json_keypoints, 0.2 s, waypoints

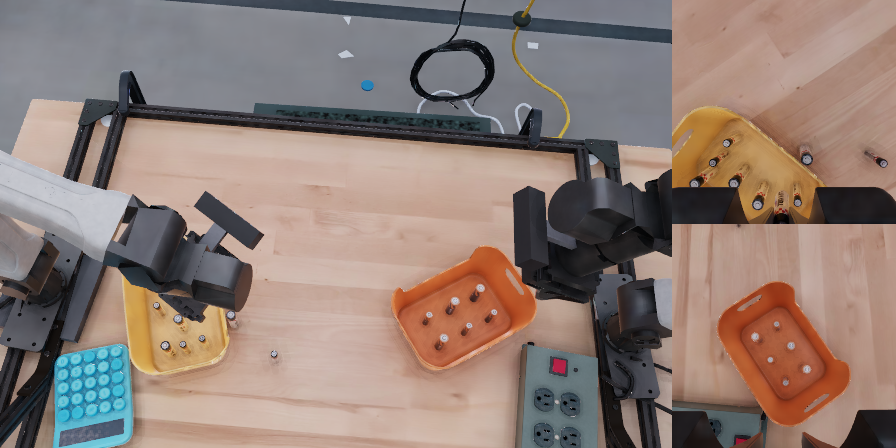R 6 -280 194, 1 46 -89, 100 -3 0, 33. L -36 195 117, 29 -12 -95, -55 -84 -6, 11. Camera -307 -7 967, 44 1 -90, 7 -100 2
{"right": {"points": [4.7, -334.5, 301.0, -20.0, -279.0, 194.3, 32.5, -280.7, 194.2]}, "left": {"points": [-71.6, 210.1, 230.5, -45.0, 182.2, 115.8, -27.9, 208.2, 117.6]}}

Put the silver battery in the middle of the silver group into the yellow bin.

{"right": {"points": [4.3, -335.3, 301.0, -20.0, -279.5, 194.4, 32.1, -280.9, 194.5]}, "left": {"points": [-64.9, 225.0, 195.7, -38.5, 193.7, 82.4, -26.1, 209.5, 82.8]}}
